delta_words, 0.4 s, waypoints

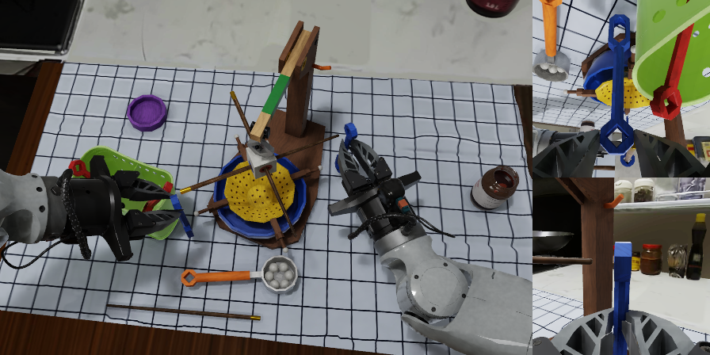R 131 683 368, -38 0 93, 93 0 38, 9. L -135 638 255, 71 64 29, -38 1 92, 24. Camera 806, 0 91 42, 100 0 0

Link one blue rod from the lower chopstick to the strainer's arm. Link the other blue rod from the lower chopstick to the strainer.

R right 0 close 9 L left 4 away 10 tipaway 0 close 24
